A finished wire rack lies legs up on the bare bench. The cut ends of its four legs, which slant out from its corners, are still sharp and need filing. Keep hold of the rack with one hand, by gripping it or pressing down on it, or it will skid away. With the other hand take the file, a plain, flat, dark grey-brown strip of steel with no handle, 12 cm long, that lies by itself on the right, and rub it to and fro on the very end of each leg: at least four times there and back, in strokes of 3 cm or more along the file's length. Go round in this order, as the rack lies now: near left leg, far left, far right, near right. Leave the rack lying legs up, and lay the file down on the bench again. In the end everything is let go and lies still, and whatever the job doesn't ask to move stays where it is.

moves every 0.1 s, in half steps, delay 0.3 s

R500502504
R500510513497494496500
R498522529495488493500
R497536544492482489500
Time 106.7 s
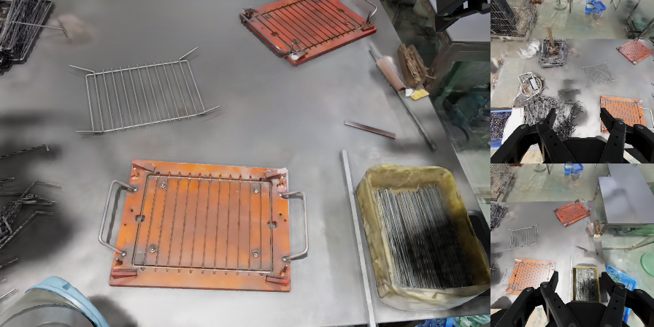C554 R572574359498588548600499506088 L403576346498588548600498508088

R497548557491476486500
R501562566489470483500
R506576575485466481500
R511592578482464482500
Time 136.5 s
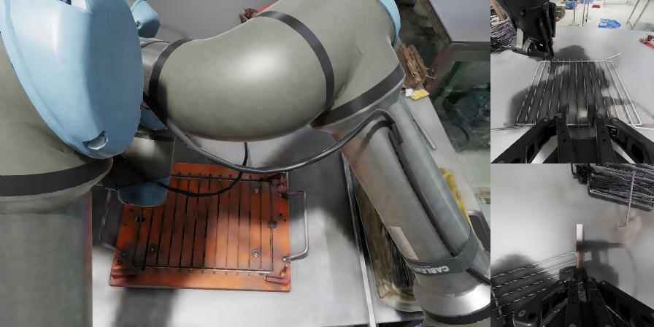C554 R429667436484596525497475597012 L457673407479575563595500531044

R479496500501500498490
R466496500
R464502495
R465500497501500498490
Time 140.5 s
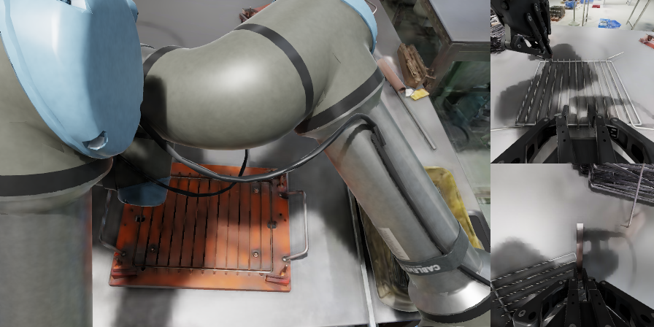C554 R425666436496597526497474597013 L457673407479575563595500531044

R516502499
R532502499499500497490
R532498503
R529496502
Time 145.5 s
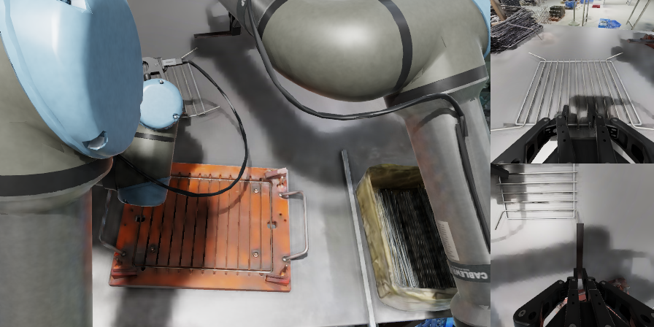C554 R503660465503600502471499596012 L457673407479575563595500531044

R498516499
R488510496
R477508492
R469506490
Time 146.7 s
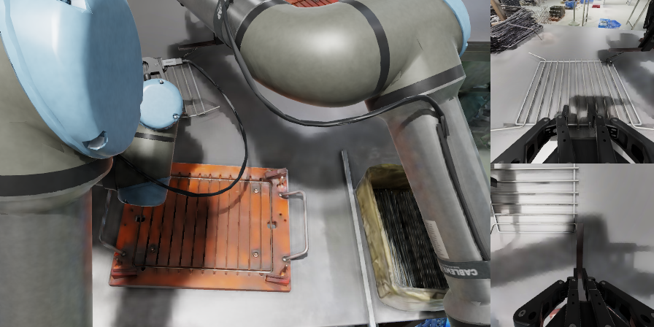C554 R493665462508600503470500595012 L457673407479575563595500531044

R533504511
R533502511
R535500511501500498490
R533500511
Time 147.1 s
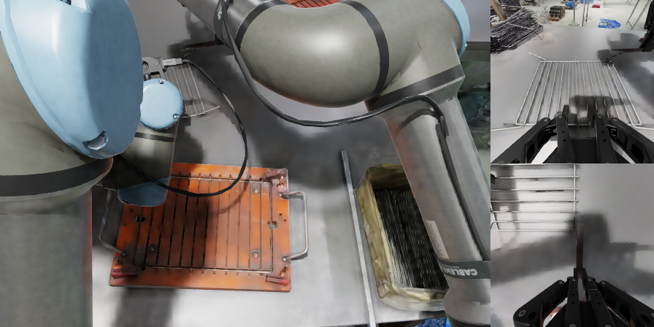C554 R496666463509600503470500595012 L457673407479575563595500531044

R529500509
R508500502499500497490
R485500494
R471500491
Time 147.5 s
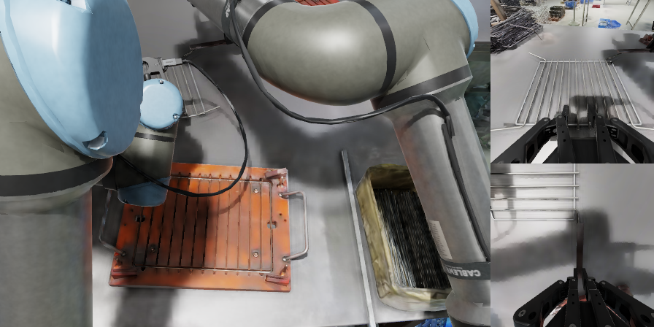C554 R502666465510599503470500595012 L457673407479575563595500531044

R467504489
R469504490501500498490
R467504489
R470504489
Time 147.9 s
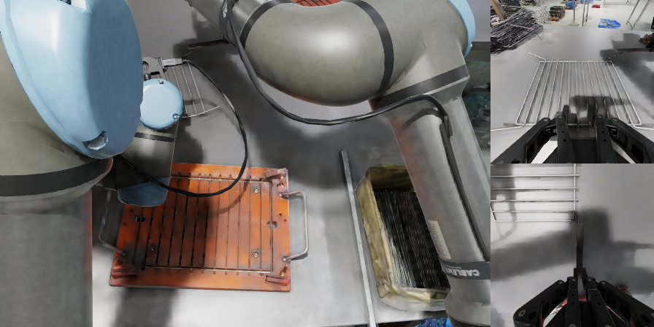C554 R498665464511599503470500595012 L457673407479575563595500531044

R473502490499500497490
R495502497
R515504506
R531504510501500498490
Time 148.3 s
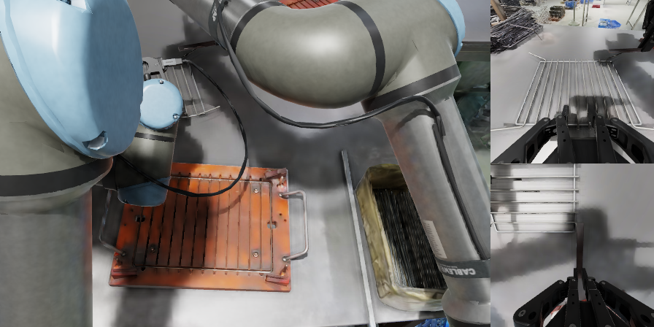C554 R493665462512599504470500595012 L457673407479575563595500531044

R535504511
R533500511
R535500511501500498490
R536500510
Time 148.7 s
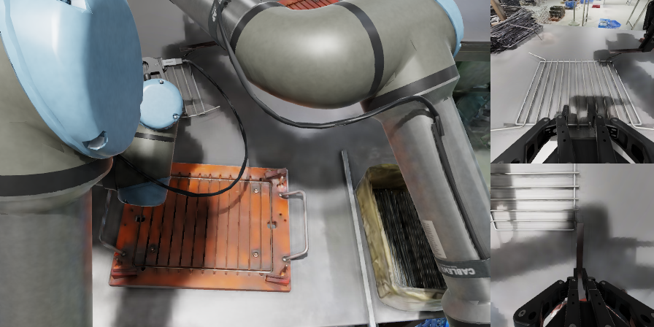C554 R496666463514599504470500595012 L457673407479575563595500531044

R529500509
R506500501501500498490
R484498496
R471498491
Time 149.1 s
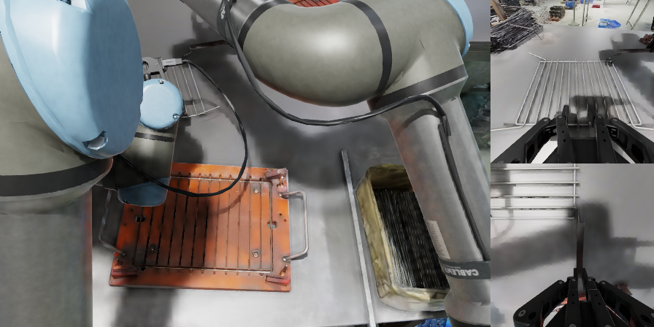C554 R502666465514599505470500595012 L457673407479575563595500531044

R467500489499500497490
R469502490
R469504490
R470504489
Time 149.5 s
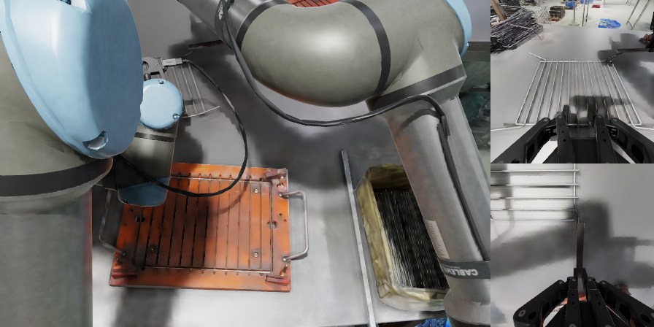C554 R498665463515599505470500595012 L457673407479575563595500531044

R472504490501500498490
R494504499
R517504507
R531504510499500497490
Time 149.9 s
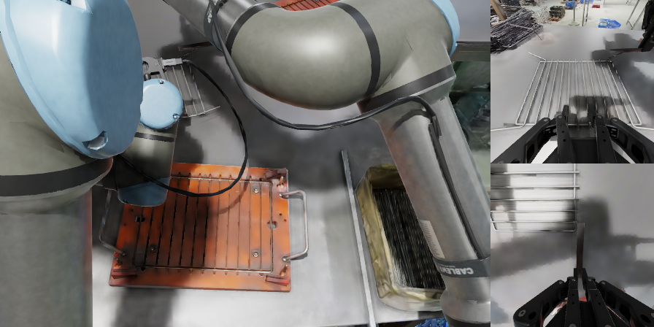C554 R493665462516599505470500595012 L457673407479575563595500531044

R536504510
R534502509
R535504511501500498490
R533502511
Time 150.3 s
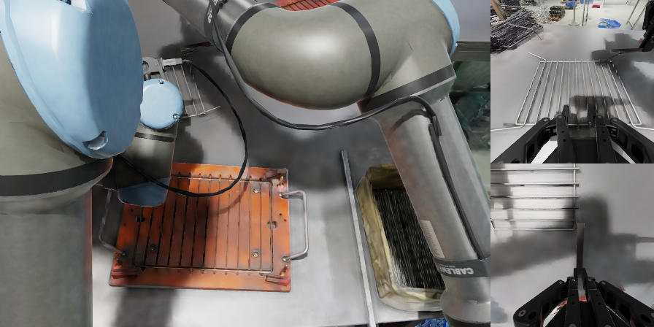C554 R496665463518598506470500595012 L457673407479575563595500531044

R529500509
R506500501499500497490
R485498494
R471500491
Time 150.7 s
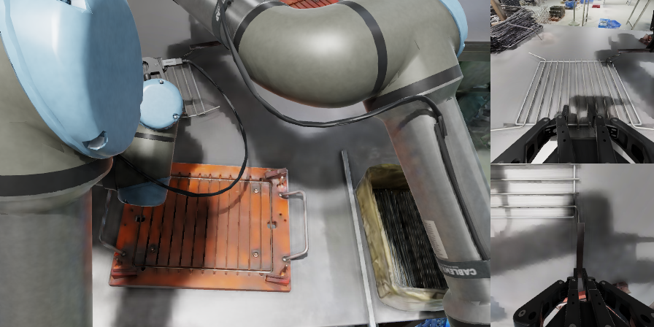C554 R502666465518598506470500595012 L457673407479575563595500531044

R469504490
R469504490501500498490
R467504489
R468504488
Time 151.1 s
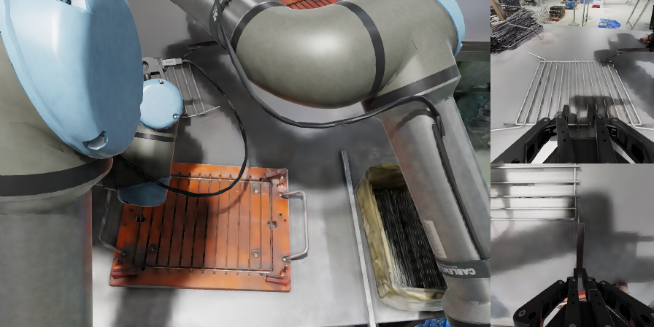C554 R498665464519598506470500595012 L457673407479575563595500531044

R473502490501500498490
R495504497
R517504507
R531504510499500497490
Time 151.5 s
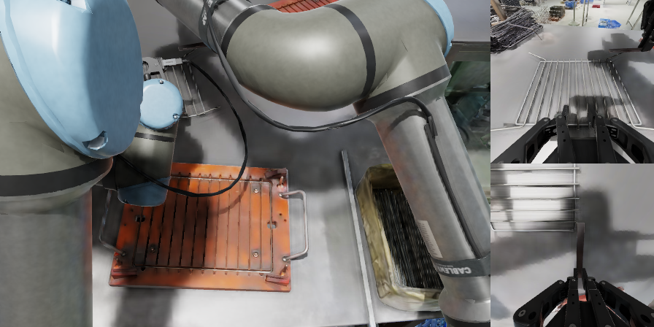C554 R493665462520598507470500595012 L457673407479575563595500531044

R535502511
R534502509
R533502511501500498490
R534502509
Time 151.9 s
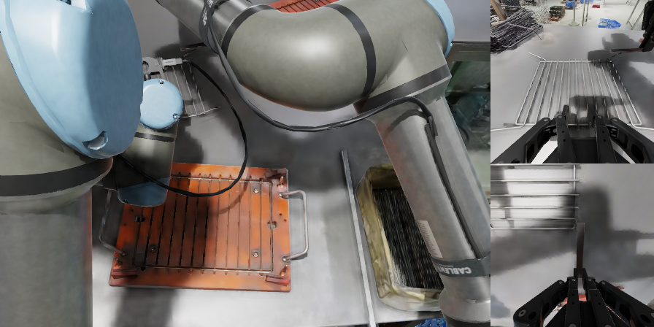C554 R496665463522597507470500595012 L457673407479575563595500531044

R529500509
R508500502499500497490
R484500496
R471500491
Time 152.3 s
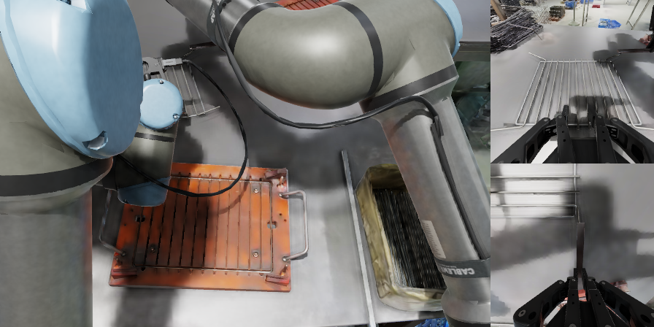C554 R502666465522597507470500595012 L457673407479575563595500531044

R467504489
R469504490501500498490
R467506489
R470504489
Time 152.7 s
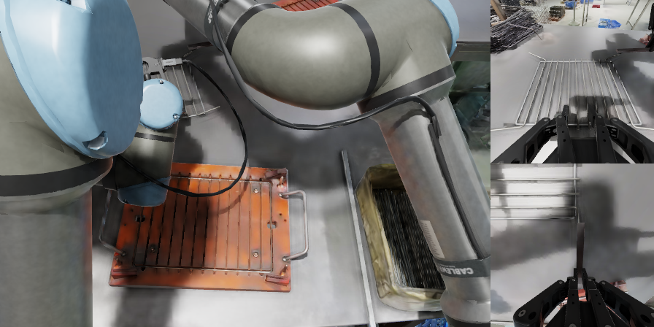C554 R498665464523597507470500595012 L457673407479575563595500531044

R473506490499500497490
R495504497
R517504507
R531504510501500498490
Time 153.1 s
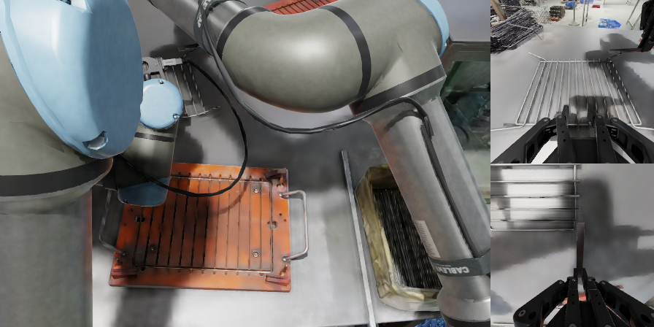C554 R493665462524597508470500595012 L457673407479575563595500531044

R535500511
R532500508
R529500509499500497490
R525500509
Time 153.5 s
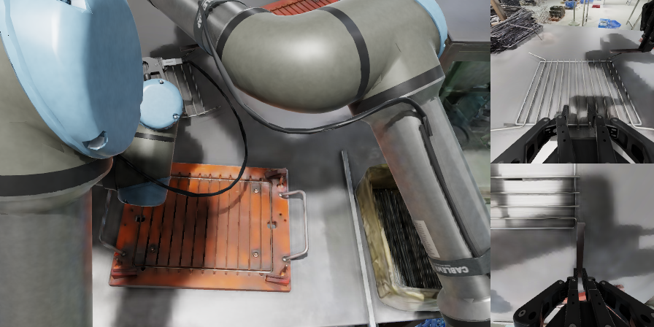C554 R496666463526596508469500595012 L457673407479575563595500531044

R523500508
R522504505
R518504505
R510488503
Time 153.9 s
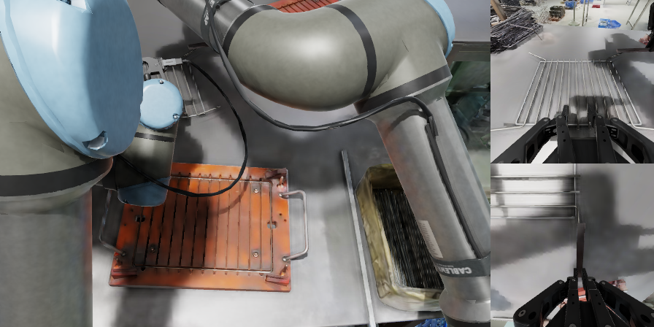C554 R501665464527596508469500595012 L457673407479575563595500531044

R504476502
R502464501
R502464501
R502468501
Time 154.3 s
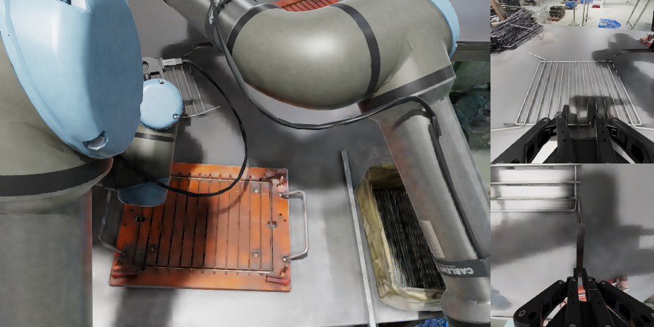C554 R503664465527596508469501595012 L457673407479575563595500531044

R502480501
R501490503
hold
hold
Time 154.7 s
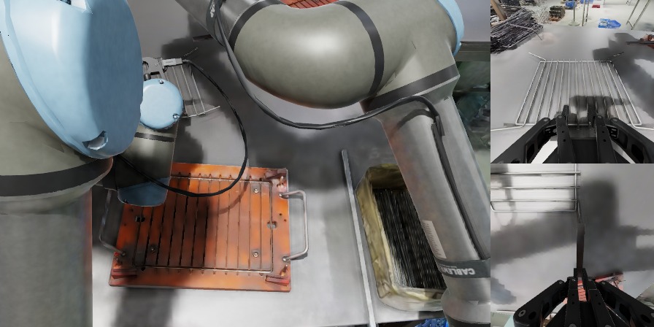C554 R503659465527596508469501595012 L457673407479575563595500531044

hold
hold
R502502496500502500490
R501502485499508502490
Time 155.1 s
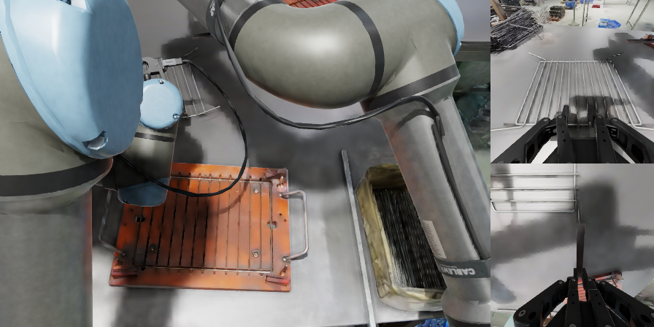C554 R503658465527596508470501595012 L457673407479575563595500531044

R502504467499518506490
R500500448497530510490
R502500431496538512490
R504500416493546512490
R504500403492552511490
R505500392489558512490
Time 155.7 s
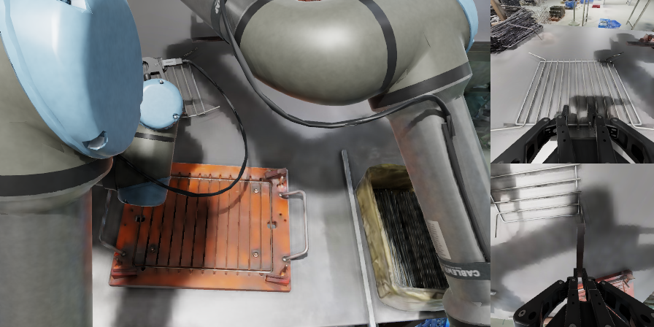C554 R503659457523597502486501599012 L457673407479575563595500531044

R508498382487560511490
R510498374486562509490
R510496370484564505490
R512496371483564502490
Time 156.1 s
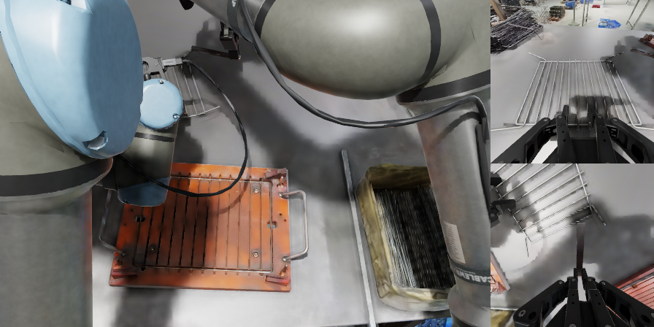C554 R504660437514598489520508598012 L457673407479575563595500531044

R513494373481562501490
R512494378482558500490
R511494388482552500490
R509496401485546499490
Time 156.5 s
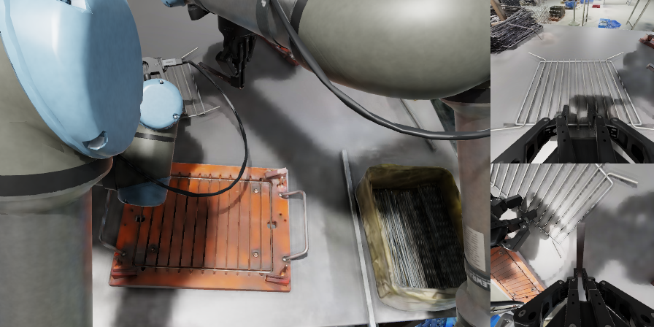C554 R507659413505597474557519580012 L457673407479575563595500531044

R509496419486538497490
R508496438490528497490
R503496463494516499490
R502498483498506499490
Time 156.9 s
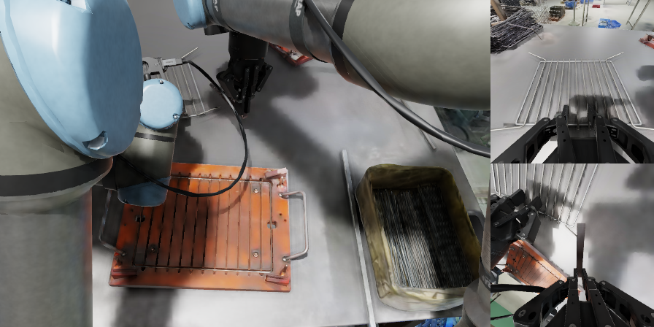C554 R508658394496593464578525557012 L457673407479575563595500531044

hold
hold
hold
hold
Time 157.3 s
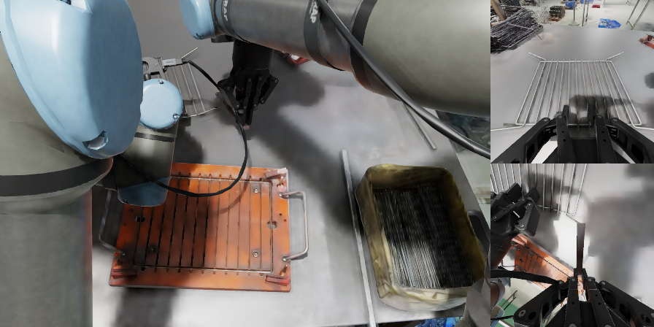C554 R509658390495592462582526551012 L457673407479575563595500531044

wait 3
R500512500
R500524500
R499534502
R501536503500498500490
R501524503
R502518501
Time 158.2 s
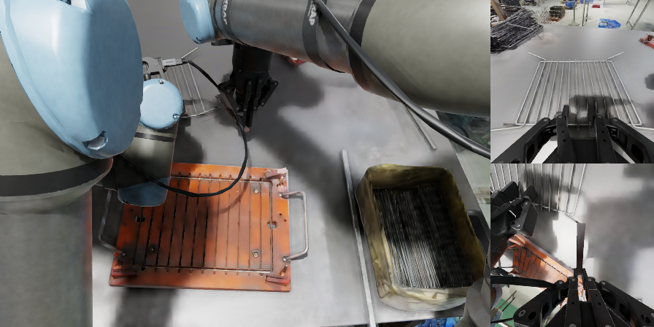C554 R509661389495592462582526551012 L457673407479575563595500531044

R500512500
R493512510
R487506520
R482502529498500499490
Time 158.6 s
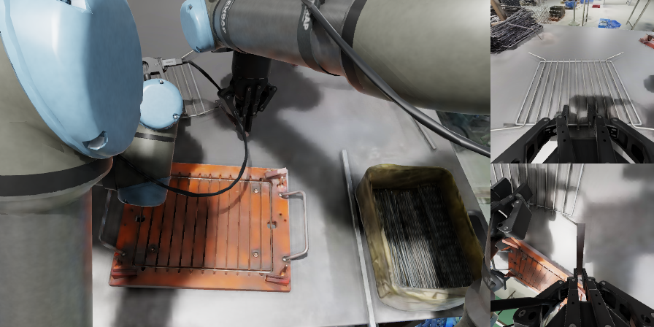C554 R509664390495592462582526551012 L457673407479575563595500531044

R482502529
R482502529496500498490
R482502529
R481502528
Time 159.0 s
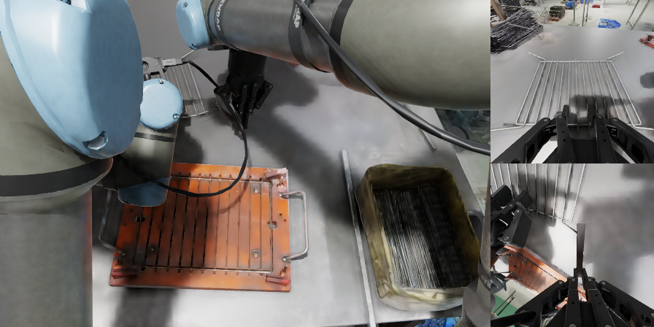C554 R507665394495592462582526551012 L457673407479575563595500531044

R482504525
R495504504498498499490
R510502485
R518502474
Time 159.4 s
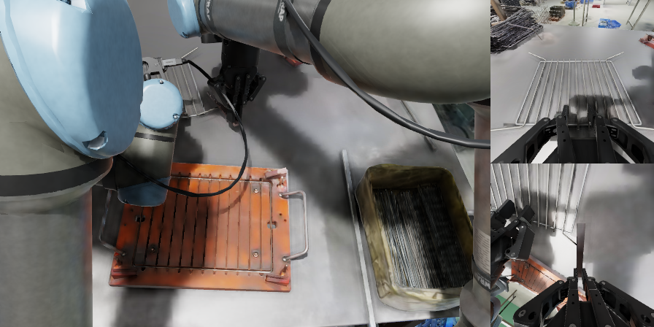C554 R503665399496592461582526551012 L457673407479575563595500531044

R519500472
R518500475498500499490
R518500474
R518500475
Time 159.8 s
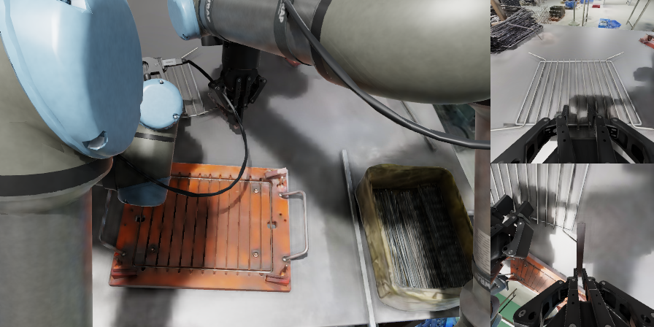C554 R506665395497591460582526551012 L457673407479575563595500531044

R517500477
R503500499498498499490
R492500519
R484500530
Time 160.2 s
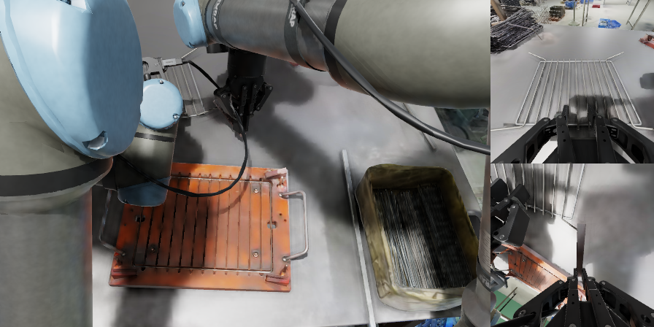C554 R508665390497591459582526551012 L457673407479575563595500531044

R483502527
R483502527498500499490
R482504529
R482504529
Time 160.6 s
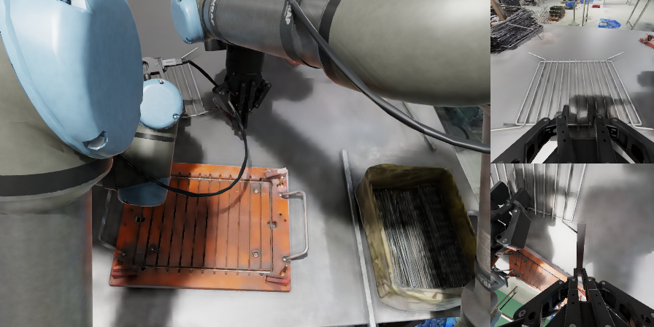C554 R507665394498591458582526552012 L457673407479575563595500531044

R484502526498500499490
R497502505
R509502487
R517504473498500499490
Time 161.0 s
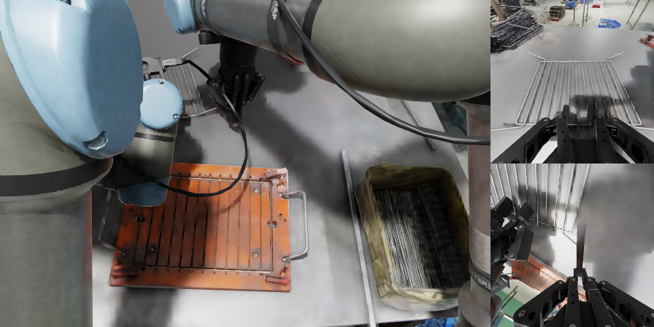C554 R504665399498590457582526551012 L457673407479575563595500531044

R517500473
R518500474498498499490
R518500474
R518500475498498499490
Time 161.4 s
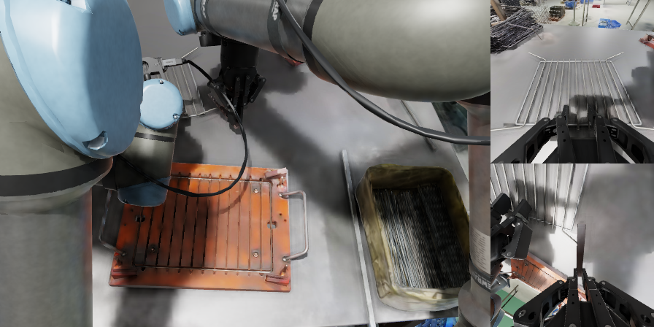C554 R506665395499590456582526551012 L457673407479575563595500531044

R514500478
R503500499
R492500516498500499490
R482500529
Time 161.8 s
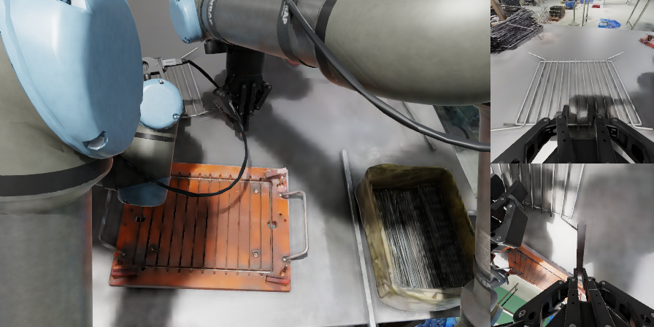C554 R509665390500589455582526552012 L457673407479575563595500531044

R482502529
R482502529
R482502529498500499490
R483502527
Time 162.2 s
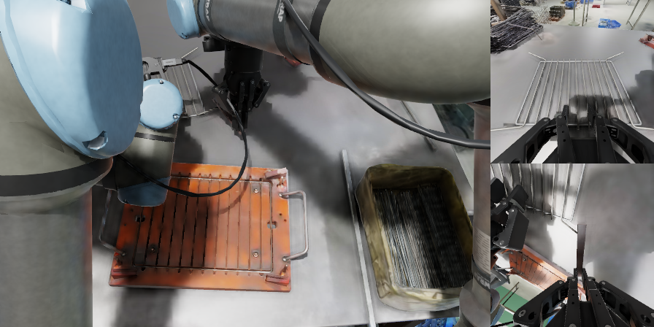C554 R507665394500589455582526551012 L457673407479575563595500531044

R484504526496500498490
R495504504
R507504486
R518502471499498497490
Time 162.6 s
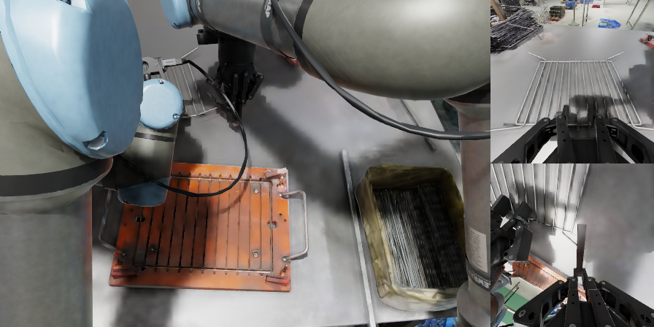C554 R504665399501589454582526551012 L457673407479575563595500531044

R518500474
R518500475
R516500474
R518500475498500499490
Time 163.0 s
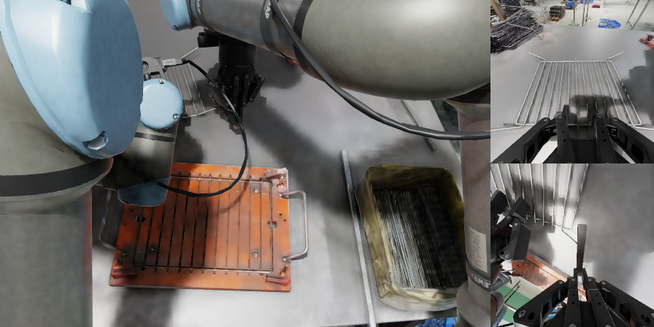C554 R506665395502588453582525551012 L457673407479575563595500531044

R517500477
R504500497
R492500516
R482500529498500499490
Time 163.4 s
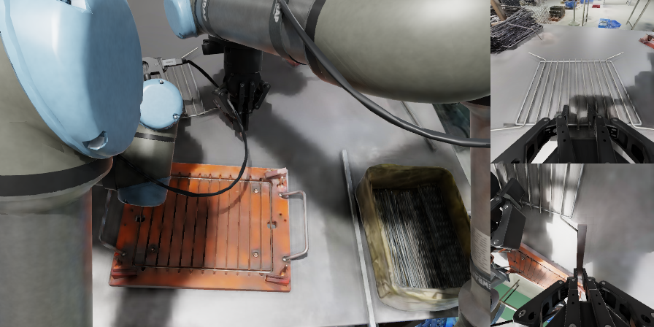C554 R509665390503588452582525551012 L457673407479575563595500531044

R482502529
R482502529
R482502529498498499490
R483504527
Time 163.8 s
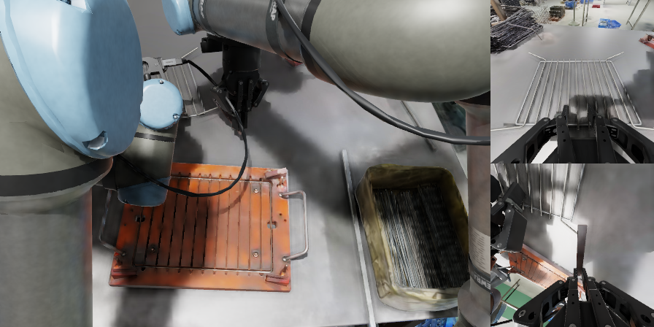C554 R507665394503587451582525551012 L457673407479575563595500531044

R484504526
R497504505
R509502487498500499490
R517502473
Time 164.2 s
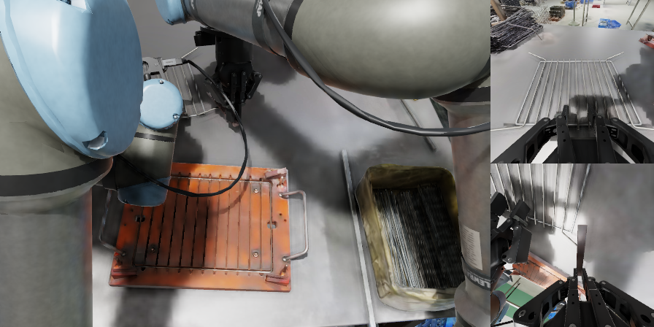C554 R503665399504587451582526552012 L457673407479575563595500531044

R518500474
R518500474498500499490
R518500475
R518500475
